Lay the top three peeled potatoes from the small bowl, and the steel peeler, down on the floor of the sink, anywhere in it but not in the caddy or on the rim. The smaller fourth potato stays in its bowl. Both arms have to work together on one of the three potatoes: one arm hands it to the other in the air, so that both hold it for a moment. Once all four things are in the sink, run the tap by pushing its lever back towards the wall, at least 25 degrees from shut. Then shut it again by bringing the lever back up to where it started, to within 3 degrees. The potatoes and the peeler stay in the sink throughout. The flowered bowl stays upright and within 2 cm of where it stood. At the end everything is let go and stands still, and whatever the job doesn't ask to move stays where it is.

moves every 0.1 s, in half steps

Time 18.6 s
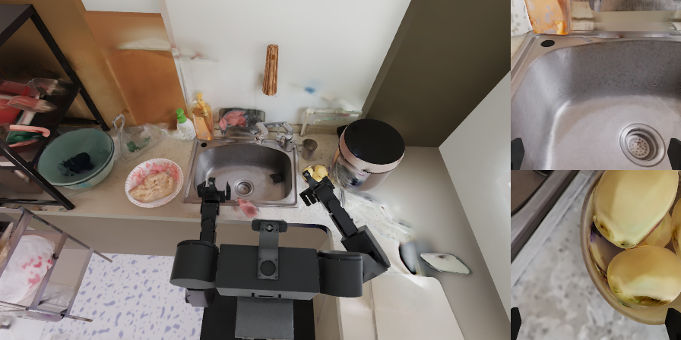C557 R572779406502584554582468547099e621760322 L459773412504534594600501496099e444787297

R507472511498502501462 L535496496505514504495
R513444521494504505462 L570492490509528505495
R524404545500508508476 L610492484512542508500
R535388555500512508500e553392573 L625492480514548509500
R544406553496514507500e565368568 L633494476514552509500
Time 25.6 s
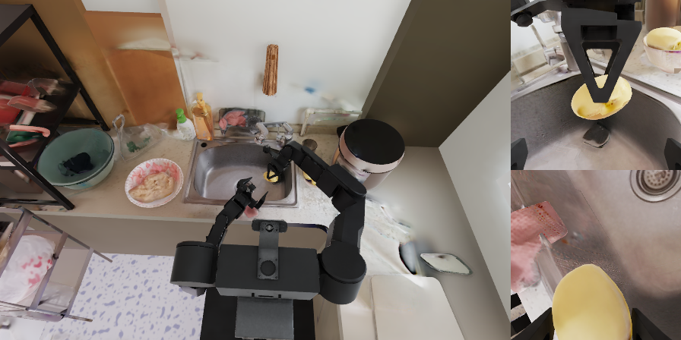C557 R522773421456587477551546573052e596722374 L509767406562517577574521436094e437785309

R505498504
R505498504
R505498504
R504498501
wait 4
L521508521
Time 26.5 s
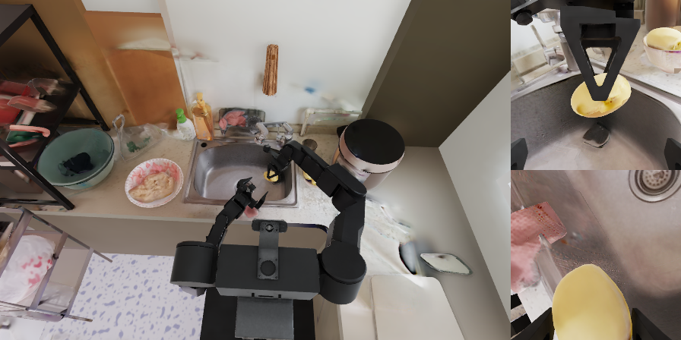C557 R522773421456587477551546573052e596722374 L509767406562517577574522436094e438785310

L541516542
L556522557
L565520555
L554520548
L543518545
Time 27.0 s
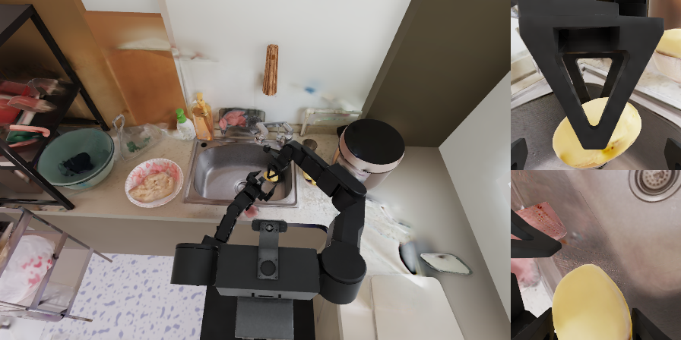C557 R522773421456587477551546573052e596722374 L520771418562517576573522435094e446785321

L531514535
L527510527
L517506514
L511504505
L506500500
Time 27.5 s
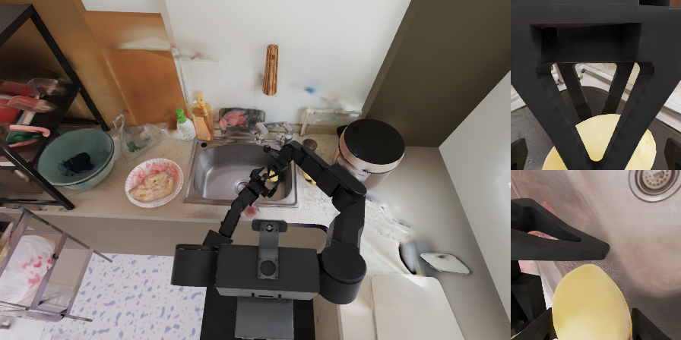C557 R522773421456587477551546573052e596722374 L524773423562518576573522435094e449784325

L506500500
L506498500
L506498500
L507498498
hold
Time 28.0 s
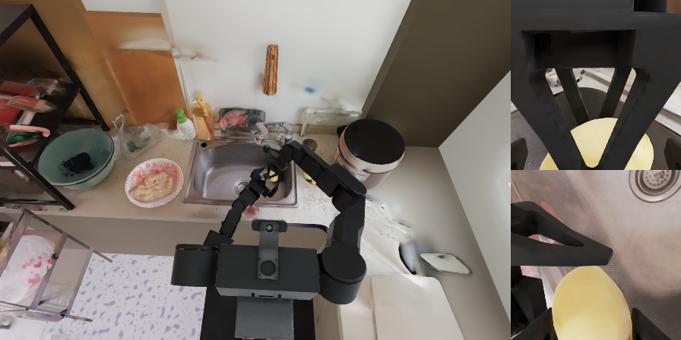C557 R522773421456587477551546573052e596722374 L524773423562517576573522435094e450784325

hold
hold
L500502500500500500460
L500502500500500500460
L500502500499500502460
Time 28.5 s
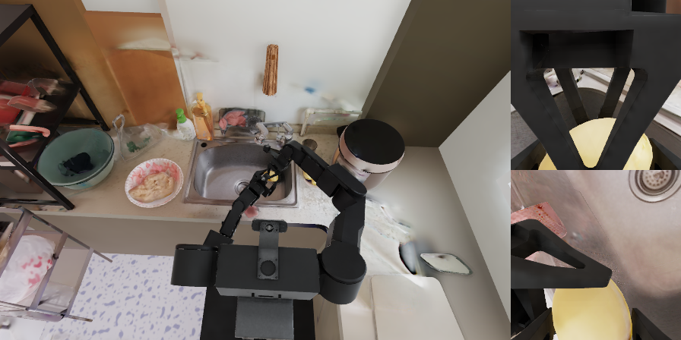C557 R522773421456587477551546573052e596722374 L524773423562517576573522435069e450784325

L500502500500500500460
L500500500500500500460
L500502500500500500460
hold
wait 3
R499500502500500500514
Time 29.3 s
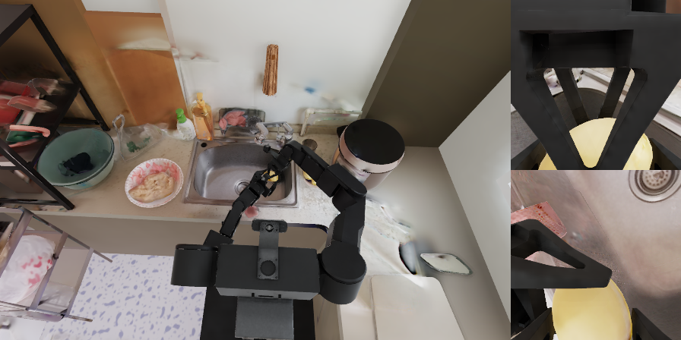C557 R522773421456587477551546573052e596722374 L525773423562517576573522435069e450784325

R499500502500500500514
R499500502500500500513
L501496498
L501494498
L501494498
L500496500
R516470509
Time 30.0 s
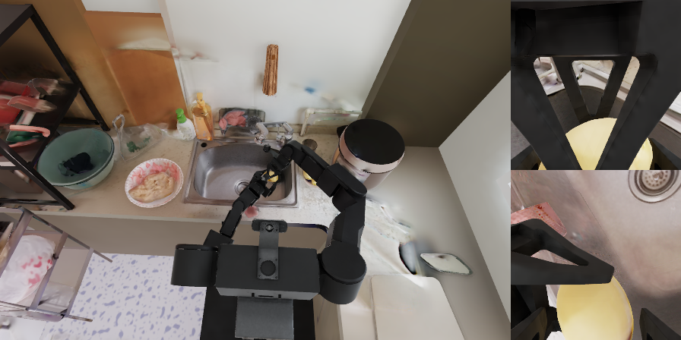C557 R522772421456586476551546573064e598721373 L524773423562518576573522435069e450784325

R533438516
R569424500509518492500
R600430474515536484500e620424451
R616468416521542471500e644430421 L467508506486496506490
R607496382522546463500 L433518515473492513490
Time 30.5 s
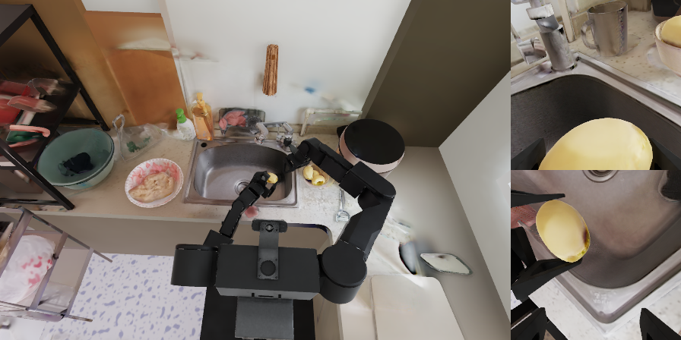C557 R544760419464593496577532555064e616709365 L523777422561527574573517434069e449783326

R588514357521546465500 L389512529467486519490
R596520343522552463500 L358508540461484524490
R622526349525558466500 L347504547461482524490e430468545
R628530357527558473500 L352504547459484523490
R625532379527552485500 L354520545456484526490
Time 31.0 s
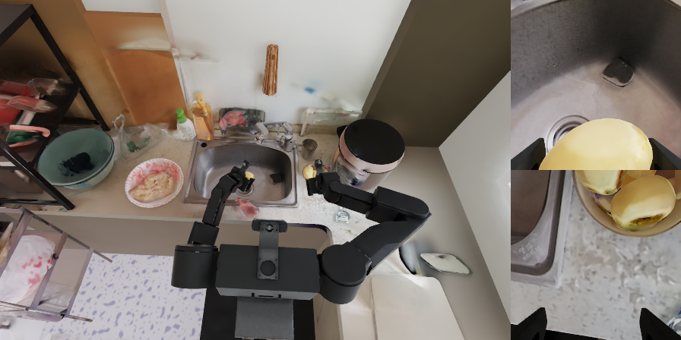C557 R573763394498595531600500508064e636706344 L493782428545565561578505438069e437778333

R620532409530548492500 L350532546454482526490
R621530435528546496500 L370564542458482527490
R609520452528542498500 L385590542462484528490
R585514463521534500500 L415622532465488527490
R566514470515526500500 L432636529471488527490
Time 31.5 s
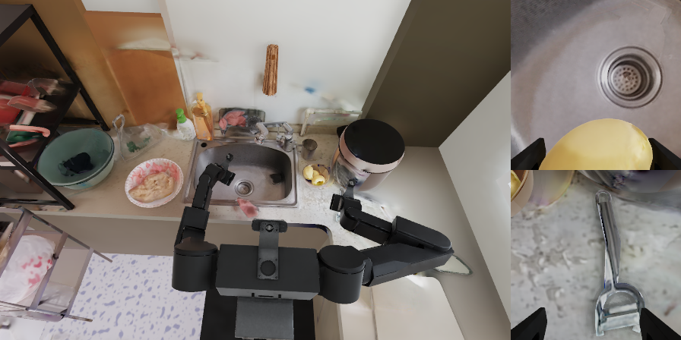C557 R600768383517584552596499471064e647712321 L467801437521589541584505446069e430769345

R532506483508514500500 L447638521472490523490
R510504486 L450632518472492523490
R498498493 L457608518477492520490
R498500493e501510490 L470592516481492515490
R498500493e501510490 L481570509484496512490
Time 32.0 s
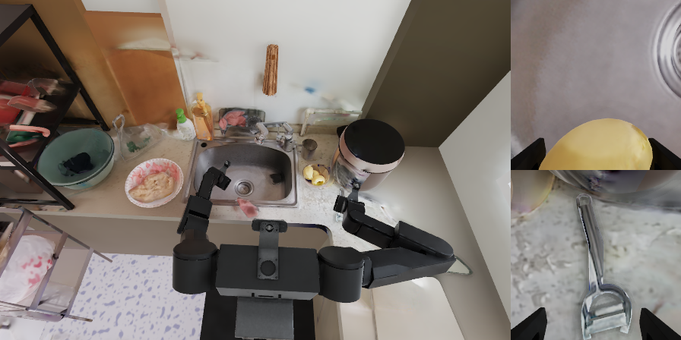C557 R603768382519583553594500466064e648714317 L457827442504596527586510450069e433763355

R497504495 L480554502486496510490
R495502496 L485526502492496506490
L492510500495498503490
L497498503
L498494506
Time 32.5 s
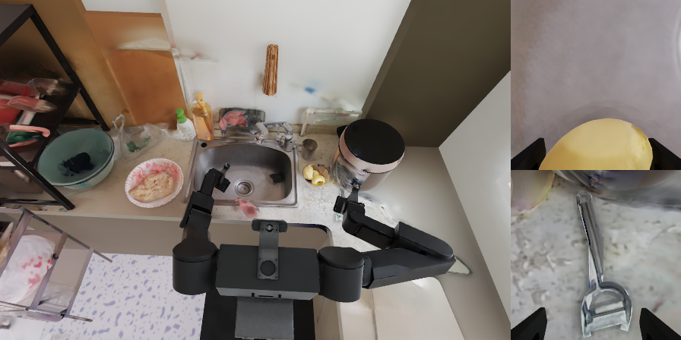C557 R603768381519583553594500466064e648715316 L455833441501597522586510451069e435760360

L498494506
L498492508
L498494506
hold
hold
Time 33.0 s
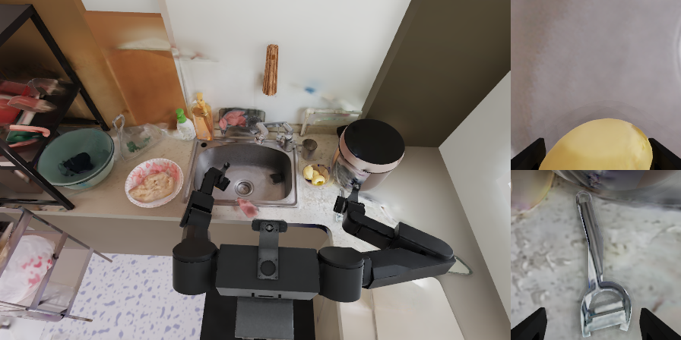C557 R603768381519583553594500466064e648715316 L455832443501597523586511451069e435759360

hold
hold
R509532517502498501476 L500502500500500500520
R519566535502498501476 L500502500500500500520
R534592538494506500486 L501464490500500500518
R533592544494506500500 L501424484
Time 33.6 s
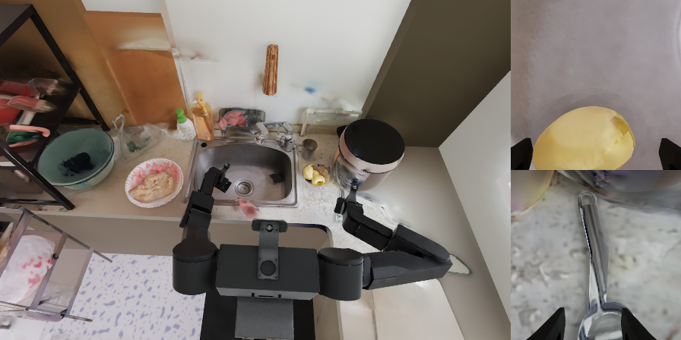C557 R604779387516582555596501470038e647720315 L456829440499598518586510450087e435760359

R525576541496506499500 L521386492518508482500
R527568534496508499500 L517376493525510472500
R517552526 L507390492527510473500
R514544517496504501500 L511410491524510476500
R509526511 L507452492512506487500
